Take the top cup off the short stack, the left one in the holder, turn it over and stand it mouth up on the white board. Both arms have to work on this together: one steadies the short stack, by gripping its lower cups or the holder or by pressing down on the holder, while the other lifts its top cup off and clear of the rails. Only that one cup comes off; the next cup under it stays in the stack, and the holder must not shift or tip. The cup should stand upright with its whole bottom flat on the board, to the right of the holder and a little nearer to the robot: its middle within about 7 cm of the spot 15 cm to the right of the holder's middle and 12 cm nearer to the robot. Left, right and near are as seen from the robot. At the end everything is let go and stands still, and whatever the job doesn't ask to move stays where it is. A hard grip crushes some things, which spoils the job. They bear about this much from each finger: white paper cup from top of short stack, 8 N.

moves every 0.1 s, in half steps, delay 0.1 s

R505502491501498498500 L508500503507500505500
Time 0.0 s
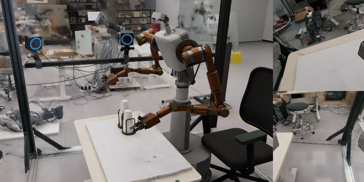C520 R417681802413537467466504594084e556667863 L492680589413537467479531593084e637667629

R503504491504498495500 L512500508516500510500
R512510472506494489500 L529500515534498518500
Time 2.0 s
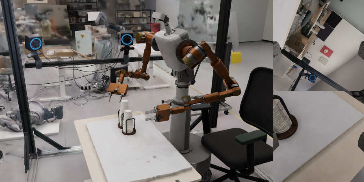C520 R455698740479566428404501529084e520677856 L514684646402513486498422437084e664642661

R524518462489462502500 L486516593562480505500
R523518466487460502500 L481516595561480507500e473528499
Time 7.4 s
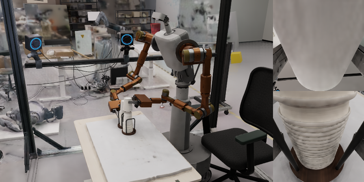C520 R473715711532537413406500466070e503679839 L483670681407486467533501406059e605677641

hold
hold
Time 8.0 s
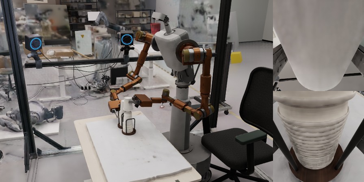C520 R473715710531537413406500466082e503679839 L483670681406486468532496405059e605677639

R495494513502500501500 L553500523454514481500
R491488526506500502500 L561504532439518480500e557486454
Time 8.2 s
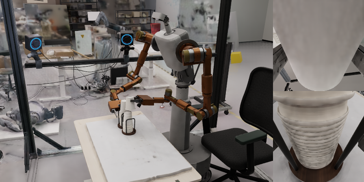C520 R472715711531537413406500466084e503679840 L488669683404487475528480406059e610676636

R486484540508502503500 L563506537430520481500e560482456
R481478553511502504500 L558508540427520484500
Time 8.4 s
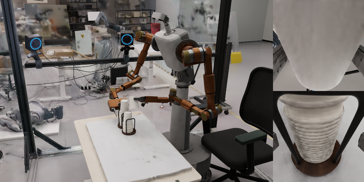C520 R471713714531540413406500467084e502679843 L494669687402489485519455413059e616675631

R478472560515502505500 L552510544424518488500
R474470561519504507500 L543512547420518493500
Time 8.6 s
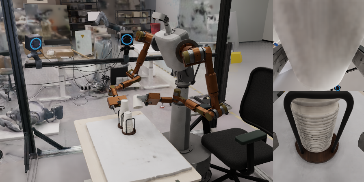C520 R469710720529544415405500468084e500678848 L500670692400492495509430429059e622673627

R475470559523504508500 L536514549419518494500e556478505
R477472551523504508500 L527516550420518497500e555478520
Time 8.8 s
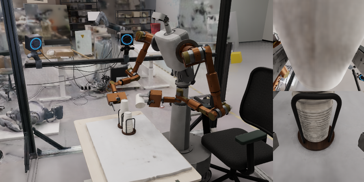C520 R466707727527551419405501469084e498676853 L505671698400494504503411454059e627671626

R478474543521504507500 L523518553422518500500
R482480532517504506500 L515520554422516504500
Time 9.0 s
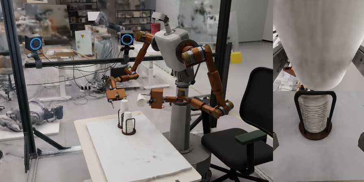C520 R464704732524559423404501471084e494674857 L508673704401498513500401485059e632669628

R487484525515502505500 L507520558421516508500
R492490516509502503500 L499522557420516510500e521490548
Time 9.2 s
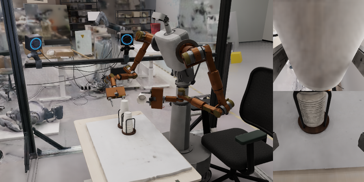C520 R462702735522564426404501472084e492673858 L509675710402500519503401516059e634668631

R495494509506502502500 L494524557422516510500e520490556
R499496504 L492532559425518514500
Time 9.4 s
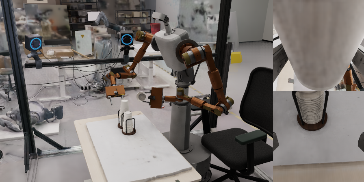C520 R461701737520566428404500473084e490673858 L508677716403503525509412546059e636667636

L490538558427518514500
L484550556430518517500
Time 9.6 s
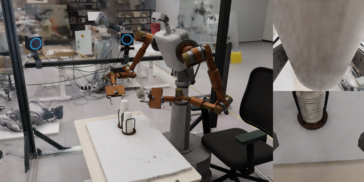C520 R461701737520567429404500473084e490673858 L508681723405506530517430569059e636667641

L481560553434518517500
L476574549439516516500
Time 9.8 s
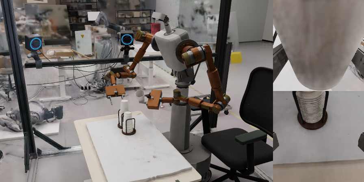C520 R461701737520567429404500473084e490673858 L506688729407509535526452583059e634668645

L475584546445516516500
L472592537457514514500e417534494
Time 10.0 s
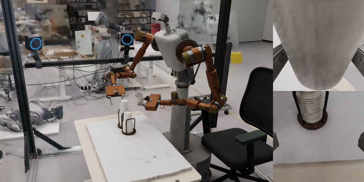C520 R461701737520567429404500473084e490673858 L504696734408512538534474590059e629670648

L468596529468510512500e405534485
L470588519480508510500
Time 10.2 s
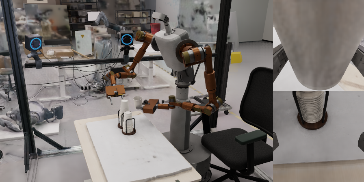C520 R461701737520567429404500473084e490673858 L501707738410514540539490591059e620673647

L473578511487504506500
L478562507492502504500
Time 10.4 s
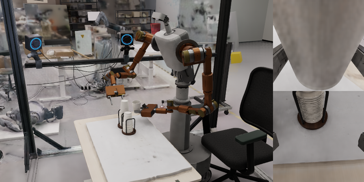C520 R461701737520567429404500473084e490673858 L498717739410514542542497591059e611676646

L483550505
L489532502
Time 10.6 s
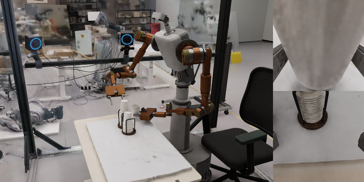C520 R461701737520567429404500473084e490673858 L496724740410514542542499591059e606677647

L491516501
L496508501e481504493
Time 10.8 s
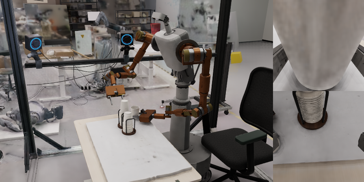C520 R461701737520567429404500473084e490673858 L495727740410515542542499591059e602677647

Le487502493
hold
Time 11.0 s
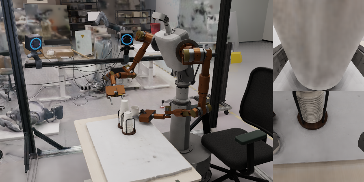C520 R461701737520567429404500473084e490673858 L495727741410514542542499591059e601677647

hold
hold
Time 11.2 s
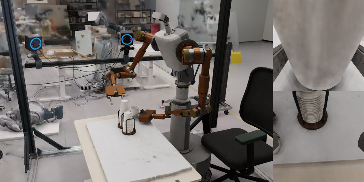C520 R461701737520567429404500473084e490673858 L495727741410514542542499591059e600677647

L500504500
L500508500
L500506500
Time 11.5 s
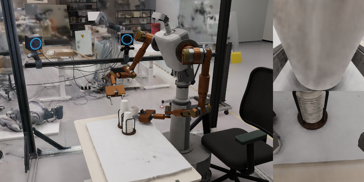C520 R461701737520567429404500473084e490673858 L495727740410514542542499591059e600677647

L500506500
L500510500e480502491
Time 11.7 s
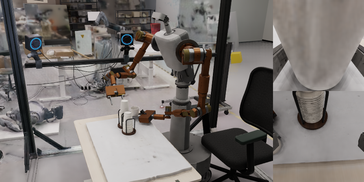C520 R461701737520567429404500473084e490673858 L495728740410514542542499591059e599678647

L500508500e478504490
L497506501
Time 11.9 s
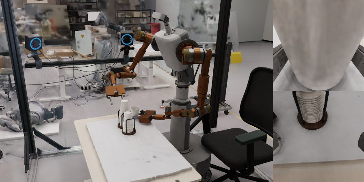C520 R461701737520567429404500473084e490673858 L495729741410514542542499591059e597678646

L500508500
L500500500
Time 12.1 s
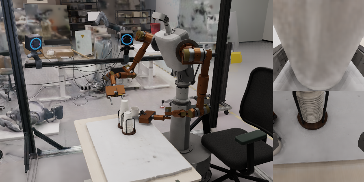C520 R461701737520567429404500473084e490673858 L495729741410513542542499591059e596678646

L500500500
hold
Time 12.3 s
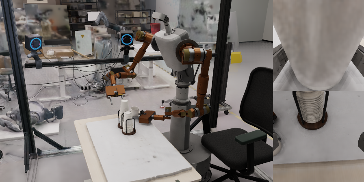C520 R461701737520567429404500473084e490673858 L495729741410513542542499591059e596678646

hold
L500500500500500500525
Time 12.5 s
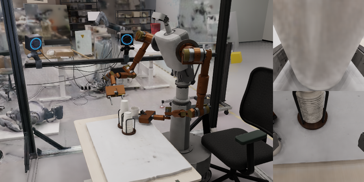C520 R461701737520567429404500473084e490673858 L495729741410513542543499590059e596678646

L500498500500500500525
L507498498500500500508
